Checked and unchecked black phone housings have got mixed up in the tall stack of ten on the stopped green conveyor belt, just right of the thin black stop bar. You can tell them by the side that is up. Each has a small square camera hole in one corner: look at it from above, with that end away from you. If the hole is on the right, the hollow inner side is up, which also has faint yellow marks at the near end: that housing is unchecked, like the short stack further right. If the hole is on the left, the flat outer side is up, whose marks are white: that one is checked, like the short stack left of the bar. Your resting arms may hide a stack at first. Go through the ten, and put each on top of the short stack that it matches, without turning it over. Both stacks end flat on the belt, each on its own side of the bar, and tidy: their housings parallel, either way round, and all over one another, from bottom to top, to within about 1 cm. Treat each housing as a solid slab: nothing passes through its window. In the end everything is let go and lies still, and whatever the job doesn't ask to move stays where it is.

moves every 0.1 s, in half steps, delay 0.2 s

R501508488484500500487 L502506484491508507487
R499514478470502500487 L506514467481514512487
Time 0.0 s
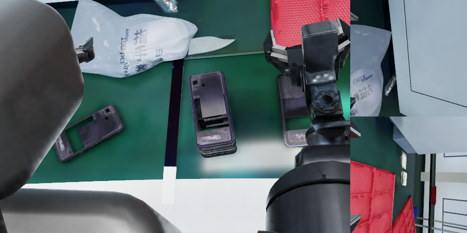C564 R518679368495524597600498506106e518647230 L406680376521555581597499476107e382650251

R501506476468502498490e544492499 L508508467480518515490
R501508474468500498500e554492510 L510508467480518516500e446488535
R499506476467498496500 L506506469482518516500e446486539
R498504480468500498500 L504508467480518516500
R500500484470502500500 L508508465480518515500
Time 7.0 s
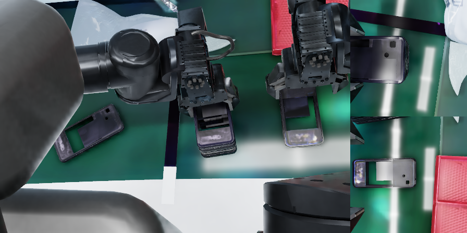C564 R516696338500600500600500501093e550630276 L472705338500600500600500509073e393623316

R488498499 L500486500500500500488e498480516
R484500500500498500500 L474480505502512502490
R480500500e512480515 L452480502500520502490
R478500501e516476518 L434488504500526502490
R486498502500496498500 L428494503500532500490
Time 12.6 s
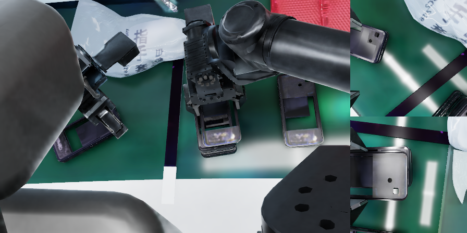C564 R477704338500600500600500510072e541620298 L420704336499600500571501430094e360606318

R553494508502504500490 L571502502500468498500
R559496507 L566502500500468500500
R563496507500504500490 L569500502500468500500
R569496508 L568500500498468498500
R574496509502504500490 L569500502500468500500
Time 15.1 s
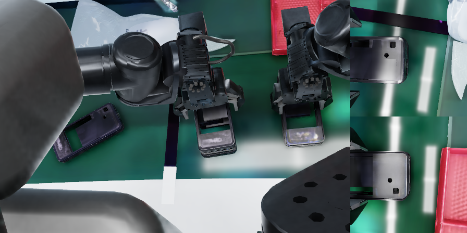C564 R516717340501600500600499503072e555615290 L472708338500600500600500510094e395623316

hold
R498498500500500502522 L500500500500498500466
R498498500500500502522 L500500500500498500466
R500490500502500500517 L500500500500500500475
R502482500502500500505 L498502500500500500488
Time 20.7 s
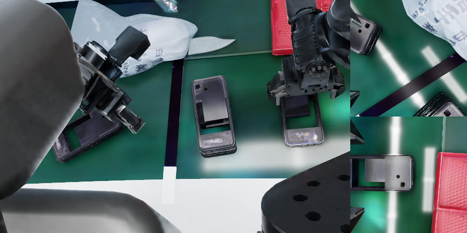C564 R517705340500600501600500502093e560611287 L428705337499600501580501440094e364610318

L573500501500466498500
L572500497500468500500
L572500499500468500500
L574500499498466498500
L574500499498466498500
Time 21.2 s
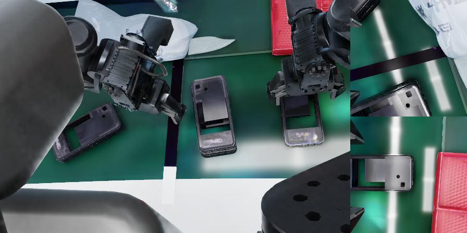C564 R517705340500600501600500502093e560611287 L446705338499600501595501468094e374618317

L570500498500470498500
L544500497500482500500
L536504498498484500500
L536506502500480500500
L538504497500484498500
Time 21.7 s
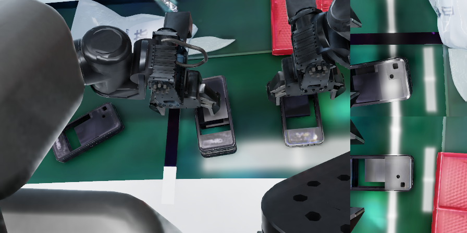C564 R517705340500600501600500502093e560611287 L462705338500600500600500493094e385624315

L530502496498488500500
L516500500500492500500e515490510
L514506500500494500500e512488513
L509508505
L512508501500496500500
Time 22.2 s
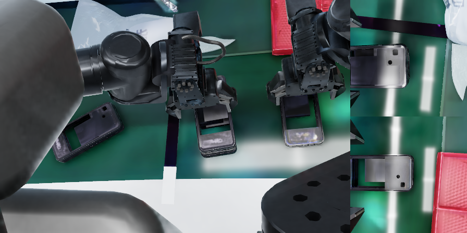C564 R517705340500600501600500502093e560611287 L469707338500600500600500505094e391625314

L512508501500494500500
L512510499500494500500
L512510499
L508508499500498500500e509492507
L504502500e505490507
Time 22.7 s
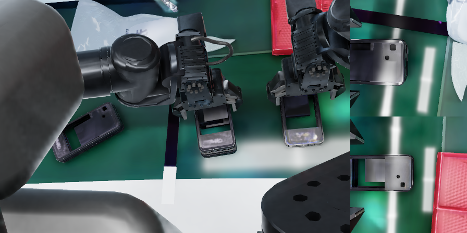C564 R517705340500600501600500502093e560611287 L471709338500600500600500509094e394625315

L500498504
hold
hold
hold
R496500500 L500498502500500500466
R494500501 L500500500500500500466
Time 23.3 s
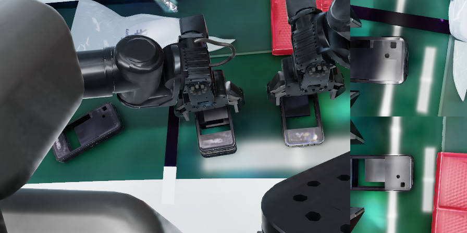C564 R517705340500600501600500502093e560611287 L472710338500600500600500510094e395624315

R490500501 L500500500500500500475
R488500499 L500500500500500500488
R486502500 L500492500500500500488
R484502498 L500484500500500500488
R481502496 L482480500500508498490
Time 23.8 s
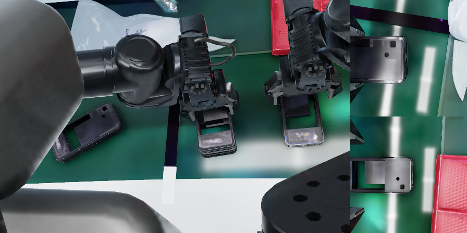C564 R516705340500600501600500502093e560611287 L472709338499600500600501510073e395624316

R479504496 L462482501500516498490e460474521
R477504497498498500500 L442490503500524500490e450468522
R475504495 L432494504502532502490
R475504495 L426498503502532502490
R473502495 L428498503500532502490
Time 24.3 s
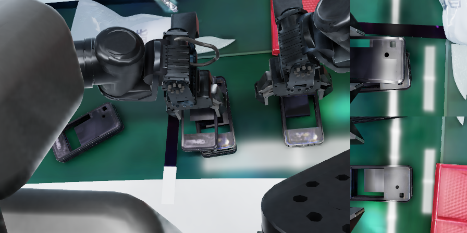C564 R511705340500600501600500503093e558613289 L464706337500600499600500495073e387620319

R471504493500496500500 L428498501500532500490
R469504494 L428498503502532500490
R469504494 L428498501500532502490
R465504494 L430498500500532502490
R463504494 L428498501502532500490e455484493
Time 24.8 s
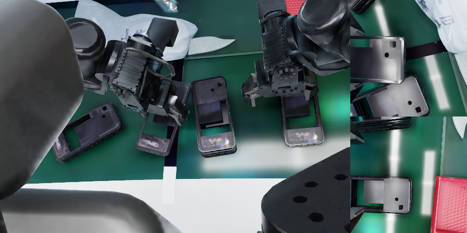C564 R505705340500600501600500504093e556614290 L446706337500600500594500465073e375613320

R461504493498496500500 L427498499500532500490e455486491
R461504493 L431498498498530500490
R459504495 L432498500500530500490
R459504495 L430498500502532500490
R457504493498496500500 L429498496500532500490
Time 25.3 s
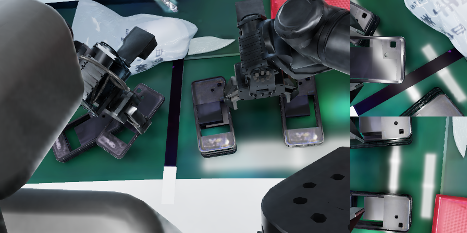C564 R496705339500600501600500506093e551617292 L428706336500600500579500439073e365608320

R455504493 L429498496500530502490
R453504496e470520506 L429500498500532502490
R451504496500498500500 L433508496500532500490
R451506494 L437512495500528500490e465492480
R467506496 L459510493498516502490e476500483
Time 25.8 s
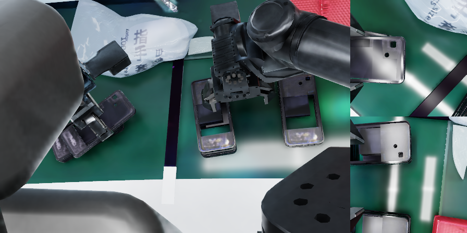C564 R486705339501600500600499508093e545620295 L411707336500600500557500418073e356602317

R471510495500498500500 L479514492498508500490
R469514494 L487516495500508498490
R465514492498496500500 L483518494
R481510494 L489510495
R490512497 L494506497500502502490
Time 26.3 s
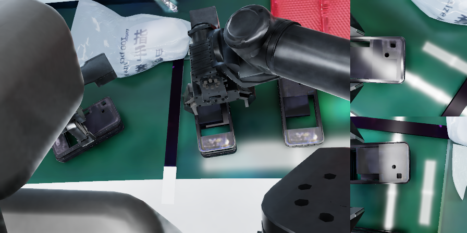C564 R477707339500600501600500509093e540623296 L403710336500600500546500411073e351601315

R492516499 L496506500
R490516497 L498506498
R491516495 L498506498
R491516495 L500506498
R491516495 L500506498
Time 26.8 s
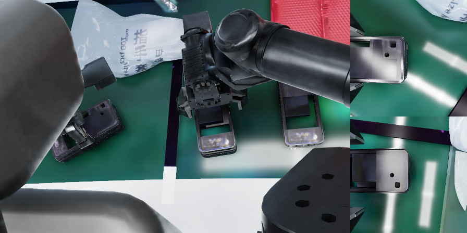C564 R474709339500600500600500510093e536624297 L401712336499600501545501411073e351602314

R491514495 L500506498
R495510495 L500504498
R498506496
R500504496
R498504496
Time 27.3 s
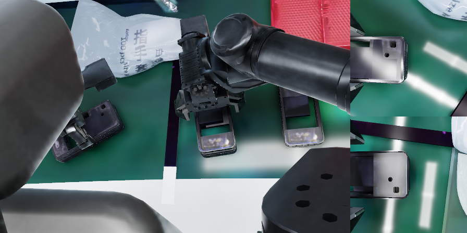C564 R472711338500600500600500510093e534625298 L401713335499600501545501411073e352602314

R498504496
R500504496
hold
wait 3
R500500500500500500466 L500500500500500500522
R500500500500500500466 L500500500500500500522
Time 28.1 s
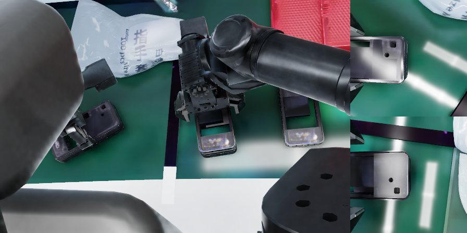C564 R472712338500600500599500510093e534625298 L401713335499600501545501411073e352602314

R500500500500500500475 L504490500500498500516
R500502500500500500488 L506482499
R500492500500500500488 L531476504500486498500
R500484500500500500488 L551474508500474500500
R518480502 L563486509500472500500
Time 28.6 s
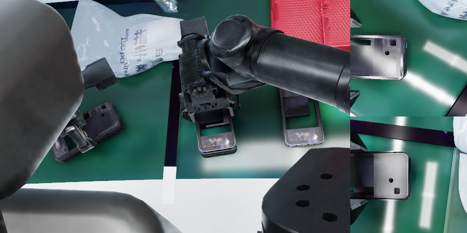C564 R472712338500600500599500510072e535625297 L403711335499600500547500412093e352603315

R539478507 L565496506500470498500
R561484509502504500490 L565500504500470500500
R568490510 L565500504500470500500
R573496507500504500490 L555502502502476498500e526532497
R573496507500506500490 L538502501500482500500e517528494
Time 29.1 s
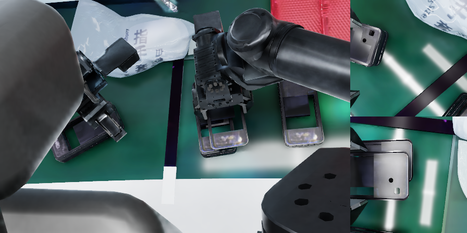C564 R481709338500600500600500509072e541623295 L419708336499600500569500428093e360608317

R574494509 L528502499498486500500
R574494509502504500490 L522500501500492498500
R574496509 L508500501
R572498510502504498490
R545496509
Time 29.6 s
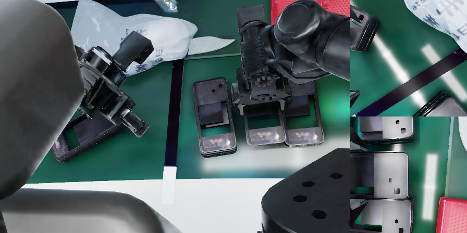C564 R499709338499600500600501506072e551618291 L427708336500600500578500437093e364613317

R537500508
R535506506500502502490
R541506507
R531504506
R521506506
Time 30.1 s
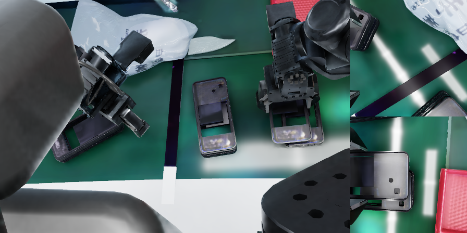C564 R510710339500600499600500504072e556616289 L427708336500600500578500438093e364613317

R515508504502502500490
R512510503
R510510501
R508508499
R504510500
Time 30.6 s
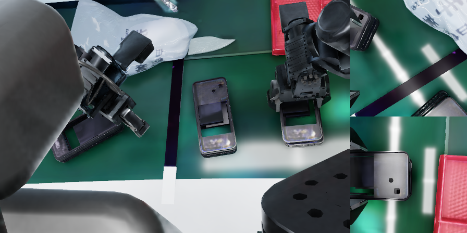C564 R515713340500600501600500503072e557615288 L427708336500600500578500438093e364613317

R502512500
R500510498
R498504498
hold
hold
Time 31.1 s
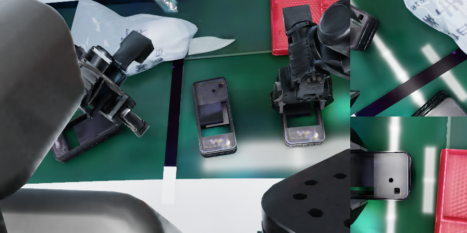C564 R516715340500600500600500502072e556616288 L427708336500600500578500438093e364613317

hold
R498500500500500500522
R498500500500500500522
R488484499500500500517
R478466499
R454468501500498500500
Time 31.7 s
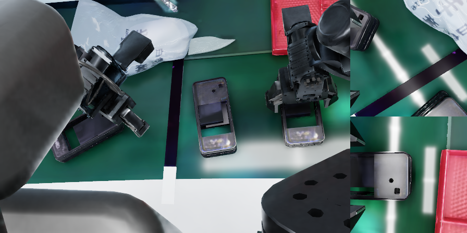C564 R516715340500600500600500502091e556616289 L427708336500600500578500438093e364613317

R438478505502496500500
R422488503502494504500
R423494499
R425498495498496500500
R423500493
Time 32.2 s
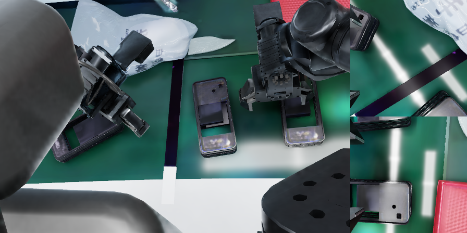C564 R503709340500600501600500504093e552617291 L427708336500600500578500438093e364613317

R423500497500496502500
R427500497500494502500
R453500496e472518503
R461502497e474518501
R462504499
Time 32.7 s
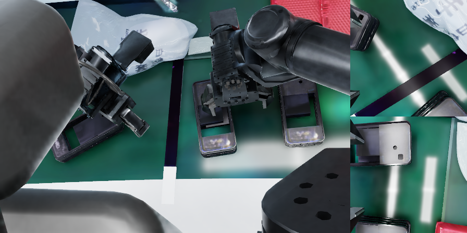C564 R485709339500600500600500508093e543622295 L427708336500600500578500438093e364613317

R458504499500498502500
R470502500
R480508498
R484512498
R486512498
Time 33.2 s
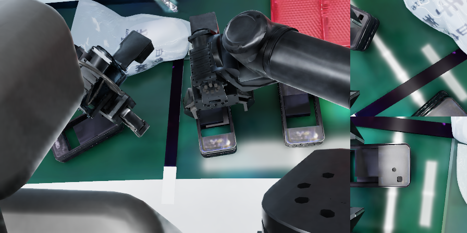C564 R476710338500600500600500509093e537625296 L427708336500600500578500438093e364613317

R488510499
R488510499500498500500
R488510497
R490508499
R496504498
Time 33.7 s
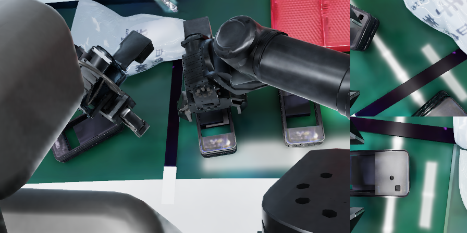C564 R473713338500600500600500510093e534626296 L427708336500600500578500438093e364613317

hold
hold
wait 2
R500500500500500498466
R500502500500500498466
R498500500500500500476
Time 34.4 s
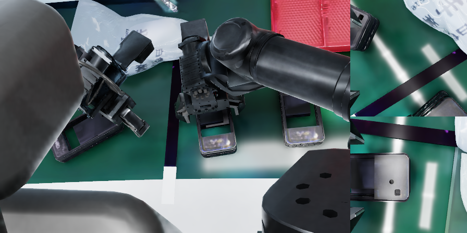C564 R472714338500600500600500510089e533627297 L427708336500600500578500438093e364613317

R500500502500500500488
R500492502500500500488
R500484502500500500488
R519480504
R537478506
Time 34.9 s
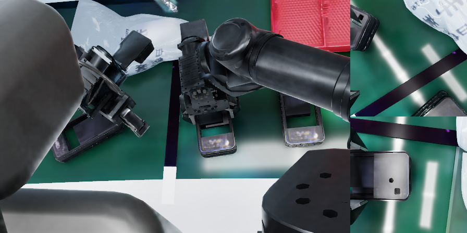C564 R472713337500600500599500510072e534626296 L427708336500600500578500438093e364613317

R559486507502504500490
R567492508
R573498507500504498490
R573498505500506498490
R571496508
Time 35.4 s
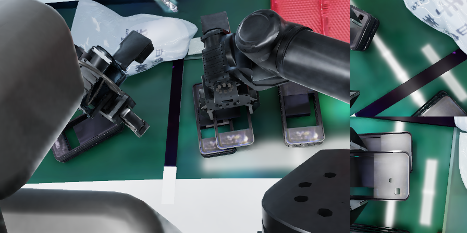C564 R484710338500600500600500509072e542623294 L427708336500600500578500438093e364613317

R573498507502504500490
R571498508
R571496508500504498490
R545496507
R537498508
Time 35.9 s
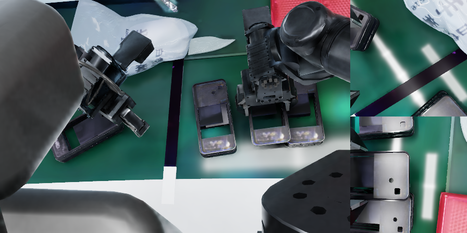C564 R501710338500600500600500506072e551619290 L427708336500600500578500438093e364613317

R537500506502502500490
R543500507
R533500504
R525502505500502500490
R521504506
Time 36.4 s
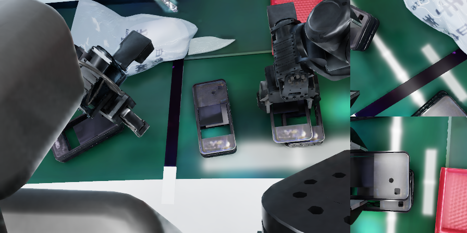C564 R511711339500600500600500504072e555617288 L427708336500600500578500438093e364613317

R519504506
R517502504
R513502505
R508506503
R506510503
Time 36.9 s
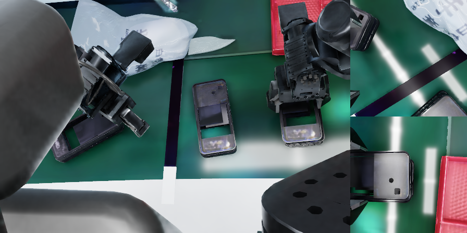C564 R515712339500600500600500503072e557616288 L427708336500600500578500438093e364613317

R504508502
hold
hold
hold
hold
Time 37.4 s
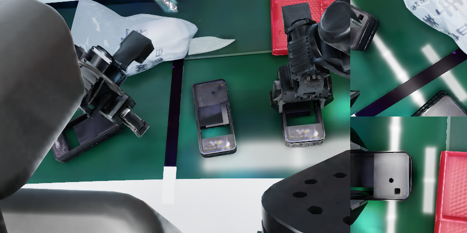C564 R516713340500600500600500503072e556616288 L427708336500600500578500438093e364613317

R500504500500502500522
R500506500500502500522
R486492498500500500517
R471478497
R448480500500498502500
R434488500500496502500
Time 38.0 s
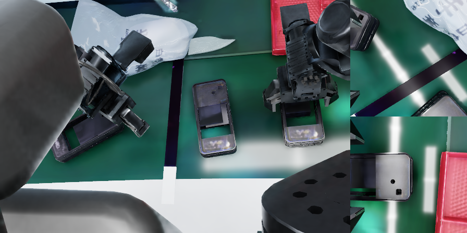C564 R515712339501600500600499502093e556617288 L427708336500600500578500438093e364613317

R421494497
R423500497500496502500
R423502495500494500500
R423500495
R423500493498496502500
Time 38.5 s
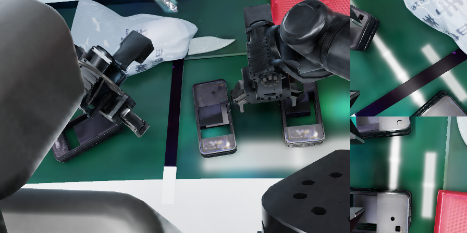C564 R498710339501600500600499505093e550620291 L427708336500600500578500438093e364613317

R429502492
R455502497e472518503
R461504497500498500500
R462506499
R459506497500498502500
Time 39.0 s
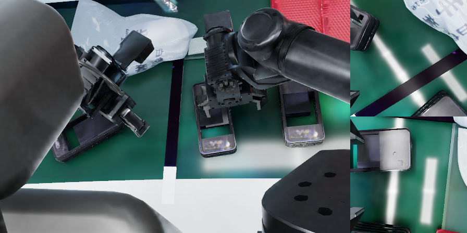C564 R483710339500600500600500508093e541624294 L427708336500600500578500438093e364613317

R470506498
R484504498
R490508497
R492514499
R490514497500498500500
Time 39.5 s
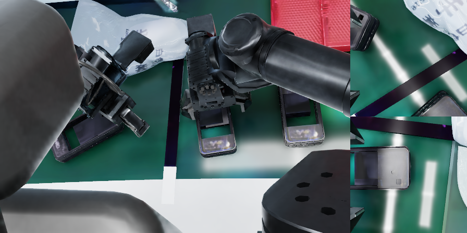C564 R475711338500600500600500509093e536626295 L427708336500600500578500438093e364613317

R490512497
R490512497
R490512497
R492510497
R496504498
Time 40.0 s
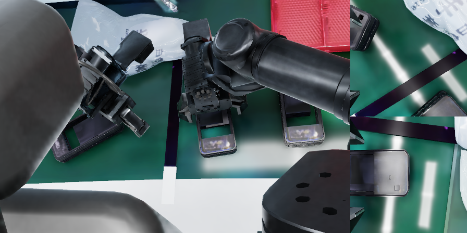C564 R473714338500600501599500510093e533627296 L427708336500600500578500438093e364613317

hold
hold
hold
R500502500498500500466 L506500499500496500500
R500502500498500500466 L510500501500494500500
R500500500500500500475 L518500500500492500500
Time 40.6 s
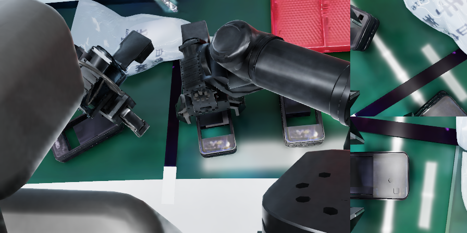C564 R472715338500600500599500510089e532628296 L427708336500600500579500438093e365613317

R500498502500500500488 L522500499500492500500
R502492502500500500488 L526500499500490500500
R502484500500500500488 L528500501500488500500
R514470502 L534500498500488498500
R527462505 L534500498500486498500
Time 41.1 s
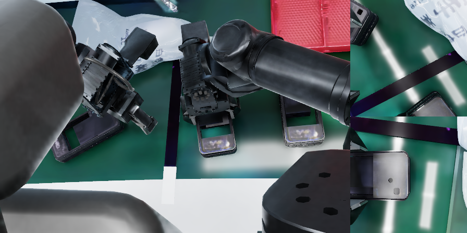C564 R472715338500600500599500510072e533627296 L431708337499600500583501445093e367614317

R549470508502504500490 L538502499500484500500
R563482509 L540502499500482500500
R575492505500504500490 L546500499500482498500
R573496505500506500490 L546500499500480498500
R573498507 L552500498500478500500
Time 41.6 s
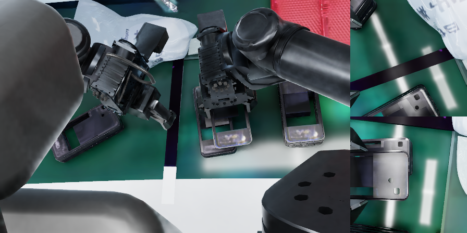C564 R483709338500600500600500509072e541624293 L440708337499600500591501458093e372618316

R573498505500504500490 L554502498498478500500
R575498507 L560500497498476498500
R575498507502504498490 L560500499500474498500
R575500507502506498490 L564504498500472498500
R571500506 L564506496500472500500
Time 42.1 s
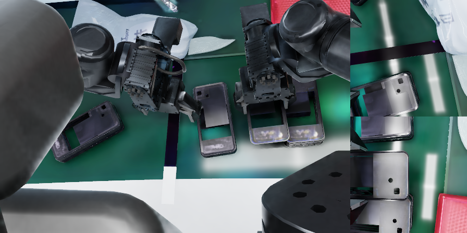C564 R501708339499600500600501506072e551620290 L453708338499600500598501479093e380622315

R547500506 L542504495500484500500
R529502507500504500490 L538508496498486498500
R519506504 L536514502500482500500
R523508503 L542512495500484498500
R516506502 L530510496498488500500
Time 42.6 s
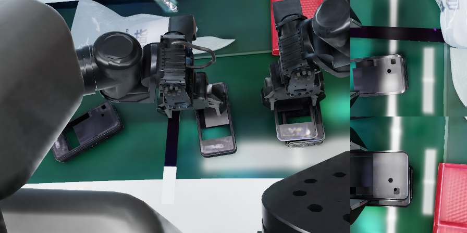C564 R513709340500600500600500503072e556617287 L465710338499600500600501499093e389626313

R510504501 L518512498500492500500
R506504501 L514516498
R504504502 L512516497500496500500e515494506
R502504500 L510514497e515492508
R500504500 L508510503500498500500
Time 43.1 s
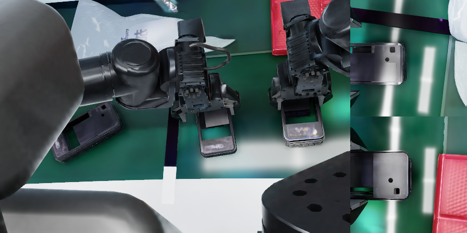C564 R515711340500600500600500502072e557616287 L470713338500600500600500508093e395628311

R500506500 L510512501
R502506500 L510512501500498500500
L508508497
L506502497
L504500498
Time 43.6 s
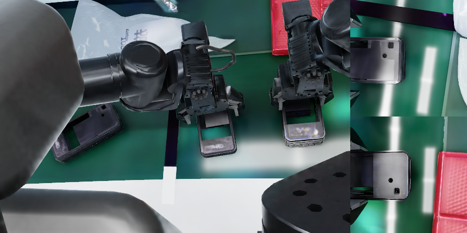C564 R516712340500600500600500502072e557616287 L472716338499600500600501510093e398628312

hold
hold
hold
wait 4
R500502496500500500522 L500500500500500500466
R499504494500500500522 L500500500500500500466
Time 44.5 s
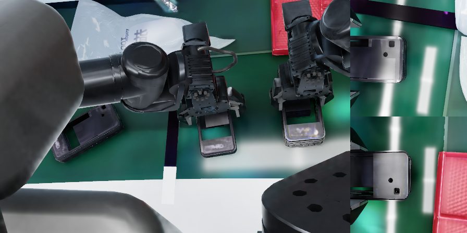C564 R516712340500600500600500502072e556616287 L472716338499600500600501510093e398628312

R500500496500500500517 L500500500500500500476
R500494498500502500505 L500500500500500500488
R496490498 L500492500500500500488
R494490501 L500484500500500500488
R490490501 L488470503500502500490
